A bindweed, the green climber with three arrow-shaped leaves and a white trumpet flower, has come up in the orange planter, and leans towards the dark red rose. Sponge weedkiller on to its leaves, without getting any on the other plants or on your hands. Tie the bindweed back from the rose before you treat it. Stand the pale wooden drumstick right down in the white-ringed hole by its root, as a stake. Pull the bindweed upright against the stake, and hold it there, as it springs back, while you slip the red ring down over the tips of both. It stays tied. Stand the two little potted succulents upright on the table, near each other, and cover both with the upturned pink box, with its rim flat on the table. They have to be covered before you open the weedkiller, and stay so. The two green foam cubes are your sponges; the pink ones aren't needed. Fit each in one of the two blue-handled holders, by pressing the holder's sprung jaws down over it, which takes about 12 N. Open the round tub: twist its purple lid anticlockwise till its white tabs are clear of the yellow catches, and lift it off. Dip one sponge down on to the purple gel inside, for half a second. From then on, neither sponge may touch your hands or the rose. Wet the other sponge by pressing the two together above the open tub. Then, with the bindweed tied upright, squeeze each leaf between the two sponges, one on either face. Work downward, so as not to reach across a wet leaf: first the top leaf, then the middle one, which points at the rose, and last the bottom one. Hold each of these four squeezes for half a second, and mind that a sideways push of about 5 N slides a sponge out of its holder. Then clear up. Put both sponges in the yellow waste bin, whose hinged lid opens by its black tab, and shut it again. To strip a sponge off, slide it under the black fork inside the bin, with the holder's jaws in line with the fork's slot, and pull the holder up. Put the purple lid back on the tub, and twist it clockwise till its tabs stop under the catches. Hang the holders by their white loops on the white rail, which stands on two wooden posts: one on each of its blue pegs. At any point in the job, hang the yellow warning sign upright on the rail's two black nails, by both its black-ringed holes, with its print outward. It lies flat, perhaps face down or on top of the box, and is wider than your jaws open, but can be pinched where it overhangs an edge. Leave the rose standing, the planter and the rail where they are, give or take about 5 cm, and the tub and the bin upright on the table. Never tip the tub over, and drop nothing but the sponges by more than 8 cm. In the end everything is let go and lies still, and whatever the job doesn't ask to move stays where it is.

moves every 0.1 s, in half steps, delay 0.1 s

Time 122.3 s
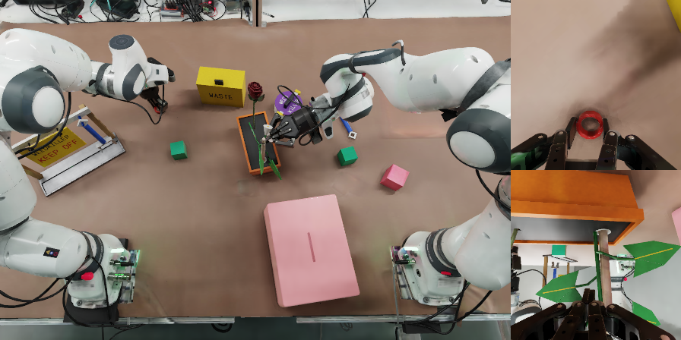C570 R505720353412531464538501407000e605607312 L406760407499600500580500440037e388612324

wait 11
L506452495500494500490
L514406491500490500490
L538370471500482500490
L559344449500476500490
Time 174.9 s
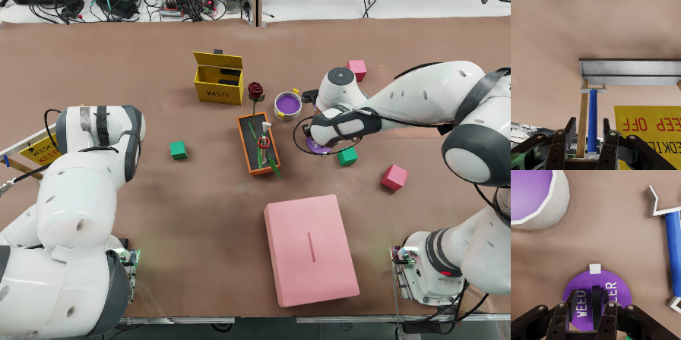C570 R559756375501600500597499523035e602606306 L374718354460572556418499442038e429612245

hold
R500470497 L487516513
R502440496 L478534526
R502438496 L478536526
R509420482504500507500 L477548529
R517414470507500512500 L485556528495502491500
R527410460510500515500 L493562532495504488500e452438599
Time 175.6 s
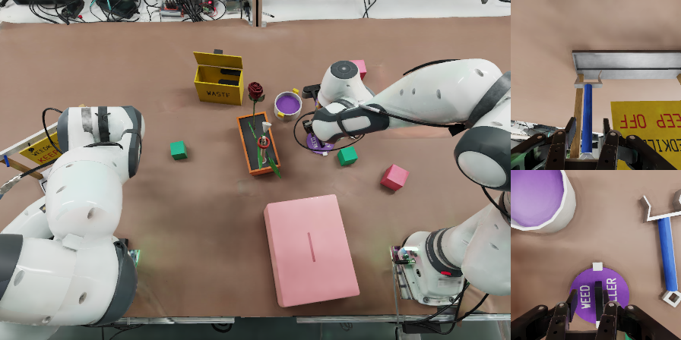C570 R558749375499600501597501523035e606602302 L369719357456569558419497442038e431612250

R531404459515500519500 L500562531494504487500
R535400461518498522500 L503560526491504486500
R538402464518498522500 L508554525491504489500
R546402477522496523500 L511542520491504489500
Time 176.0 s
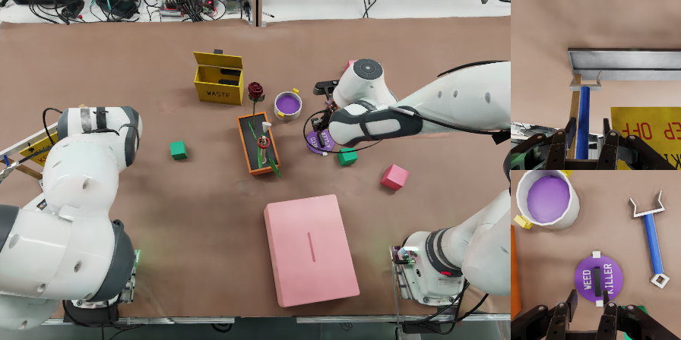C570 R562736370490599506597508521035e617594294 L366724360456569558419498441038e430609258

R552404494527496527500 L516532516492506491500e452458552
R549418503526496525500 L517524512495506491500e454460538
R557442525529496523519 L519522510495506491500
R559460547532496520519 L516522507497502490500
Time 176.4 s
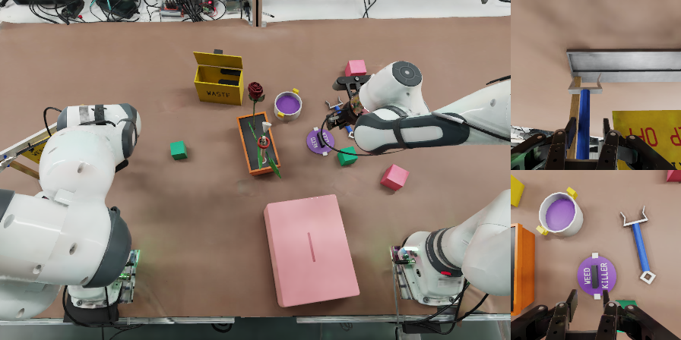C570 R568725370478596517596518522036e631589284 L365726361457570557419497442038e429607262

R553476555531498516518 L516522507497502490500
R548502561532496510506 L515520506497502490500
R539520566532496504500 L515520506497502490500
R531526563530494501500 L515520506497502490500
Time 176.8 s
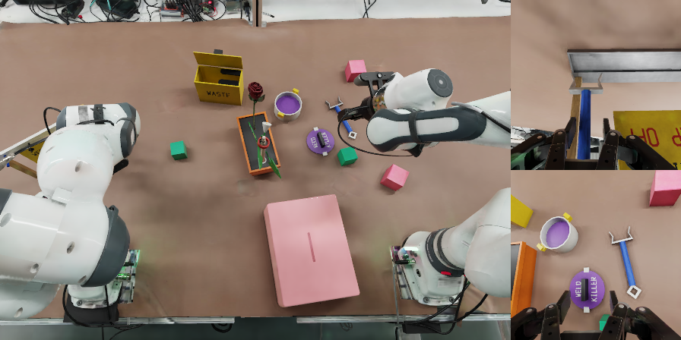C570 R577722376469590529594524525054e636588283 L366726361457570557418497442038e428607262

R525530565530494496500e396518537 L515522506497502490500
R527534571529496491500e376524535 L517522504497502490500
R522538577534496488500e362530537 L515522503495502491500
R524550579535496486500e353536539 L513520500495502494500
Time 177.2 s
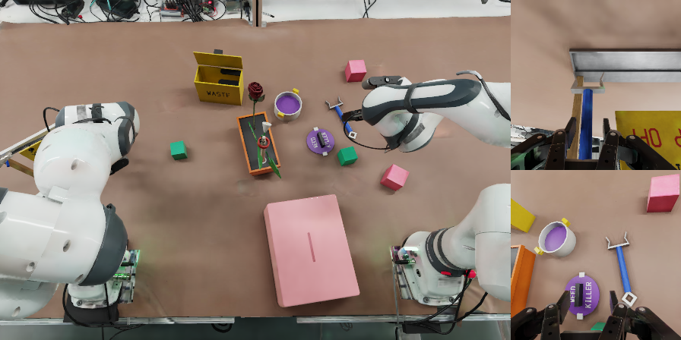C570 R581725378465587535593526527054e632589286 L366726362458570558418499442038e427606263

R518552576535496486500e356540536 L511520501495502494500
R515560578538494487500e350546535 L510518500495502494500
R518574578543494483500e337556529 L510518500495502494500
R523578575546492480500e328566515 L510518500495502494500
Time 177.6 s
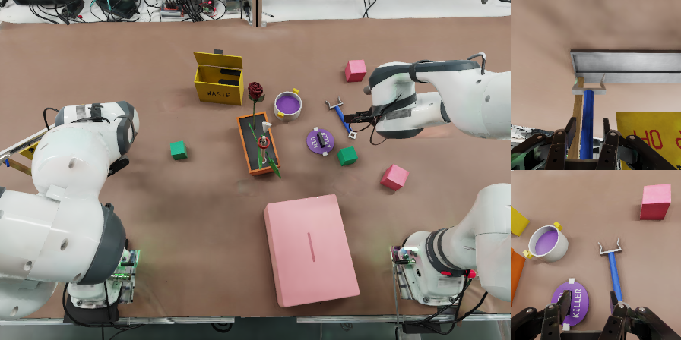C570 R584731381466584543593522530054e621592289 L366727362458570557418499442038e427606263

R526578569546492477500e322574502 L510518500495502494500
R527564561538494477500e342570491 L510518500495502494500
R521554550528494477500 L508518501496502495500
R512546537520494481500 L506514501496502495500
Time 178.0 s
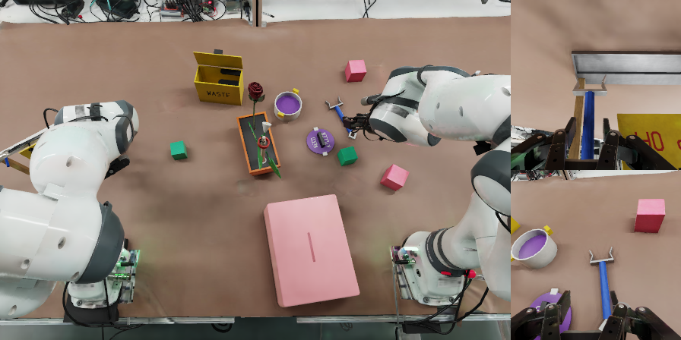C570 R586740386468576557593513534054e604598290 L367727362459571557418499442038e426605264

R507538533517494483500 L504510499
R508530532515494487500e407562478 L504506499
R508522532514496489500e416560476 L504504499
R509520529512496490500 L504502499
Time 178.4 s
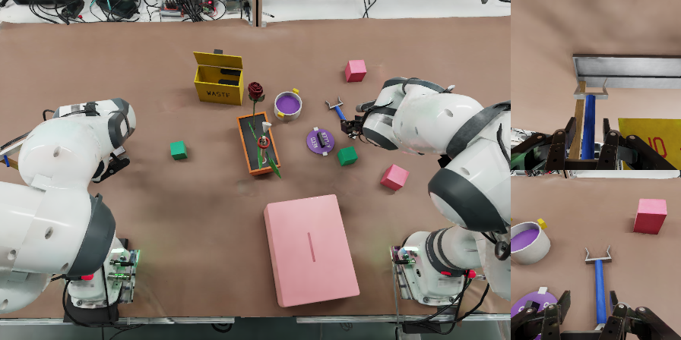C570 R586746388471573561593507536054e592604288 L367729362460573556418500442038e424603266

R509522524510498490500
R508524522509498492500e424564474
R509520521508498494500e430560472
R508516519506498495500
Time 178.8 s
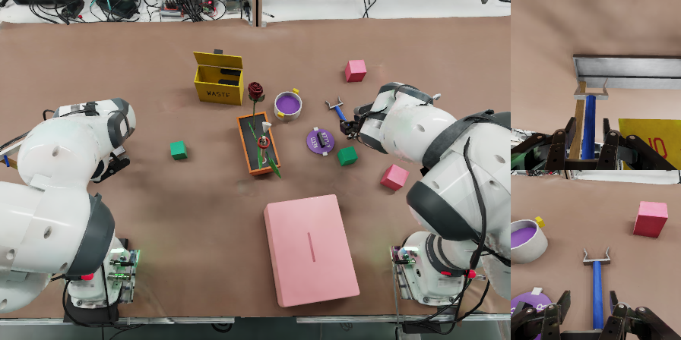C570 R586748389471571564593503538054e585609285 L367729362461573556418500442038e423603266

R510512515505500493500
R509508514503500495500
R509504514
R507502515
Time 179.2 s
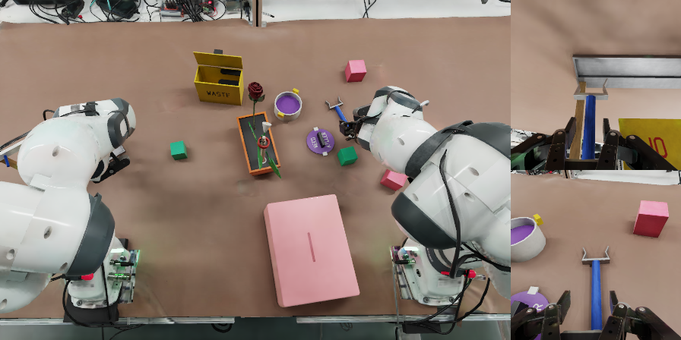C570 R587750390472571565592502538054e581613283 L367729362461573556418500443038e423603266

R506500516
R507502515
R506502513
R506502513
R500514526 L503502500500500500462
R498522535 L502500499500500500462
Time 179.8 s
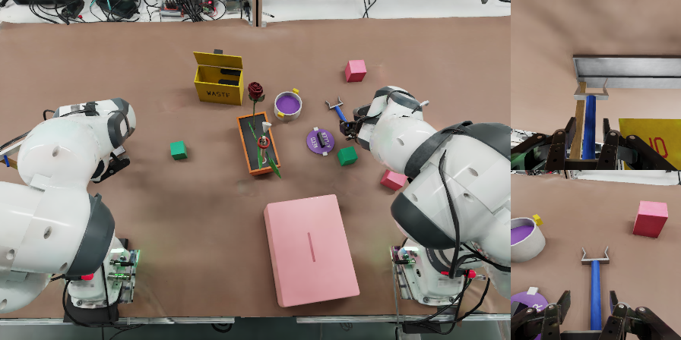C570 R587750390472571565593502538054e580613283 L367729362461573556418500443038e423603266

R498528538 L500500500500500500462
R499534543e441572504 L500500500500500500477
R500536541501500494500e438576500 L500500500500500500485
R501538538502500493500 L499500498500500500485
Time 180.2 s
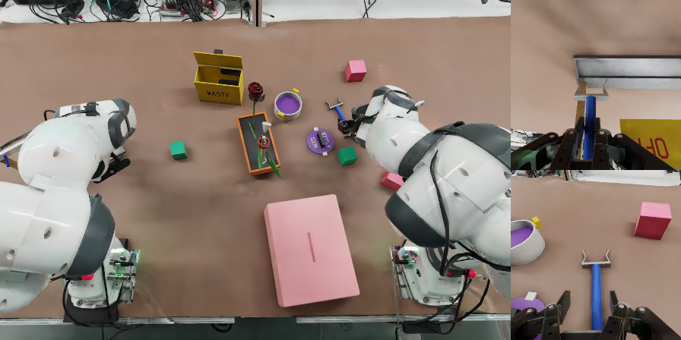C570 R586751393471570565593503538054e578616284 L368729362461573556418500443015e424603266

R500536531501498492500 L499500498500500500485
R499536527499498493500
R499532527499498493500
R499530527e459560498
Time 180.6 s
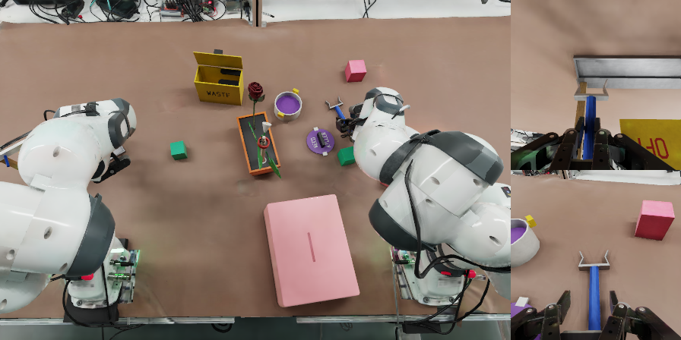C570 R585754395472570566593502538054e573622283 L368729362461573556418500443015e424603266

R500526526e462558495
R503524523
R506522516498498494500
R505518512498498494500
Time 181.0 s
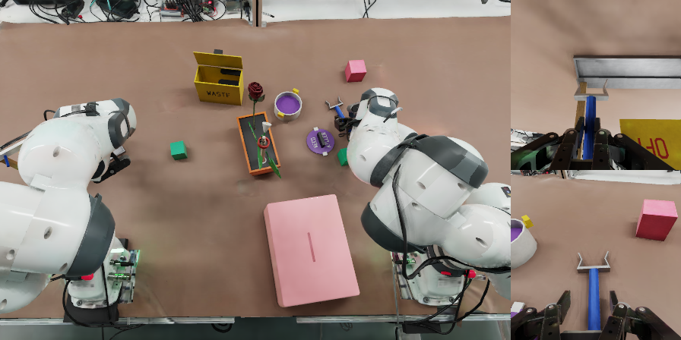C570 R584755397472570566593502537054e571625283 L368729362461573556418500443015e424603266

R502516509498496494500
R501514507498496494500
R501514507498496494500
R502514509498496494500
R504514507498496494500
R504514507498496494500
R504514507498496494500
R504514507498496494500
R504514507498496494500
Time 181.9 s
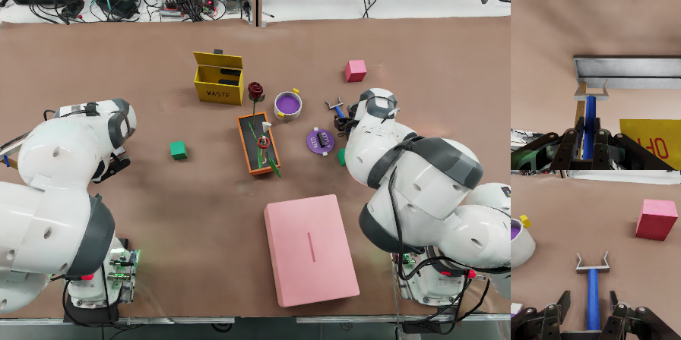C570 R584756398473570566593501537054e570627283 L368729362461573556418500443015e424603266

R504514507
R504512507
R502508506
R501504502
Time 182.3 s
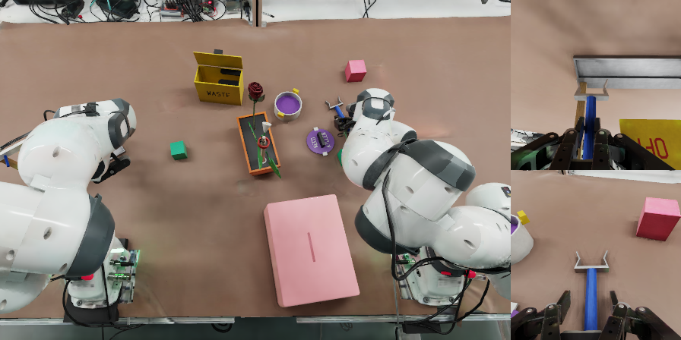C570 R585757399473571565592500538054e568629283 L368729362461573556418500443015e423603266

hold
R497498497
R497496497
R496496495
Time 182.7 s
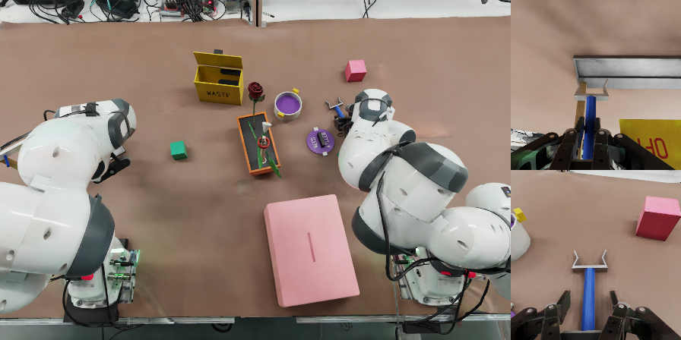C570 R585758399474571565592499538054e567631282 L368729362461573556418500443015e423603266

R498496494
R499496496
R499496496
R499496496
R499496496
R499496496500502503460 L500496500
R499496496500502503460 L502490499
R499496496500500503460 L506490492
R499496496500500503462e495504488 L511488485
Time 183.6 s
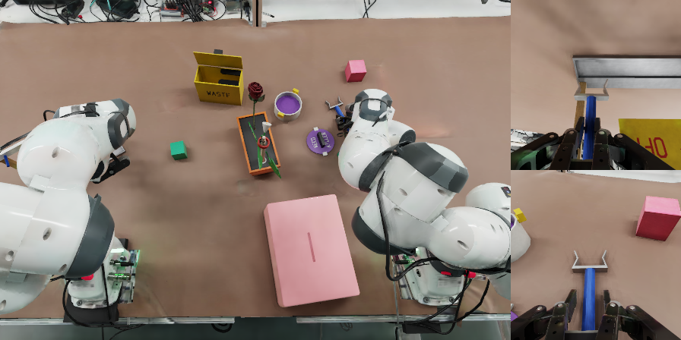C570 R585758399474571565592499538031e567631282 L367729362461573556418500443015e423603265

R499496496500500503476e493506485 L517490480
R501496494498500501485 L518488478
R501496494500500500485 L516486476
R502496493500500500485 L518486472
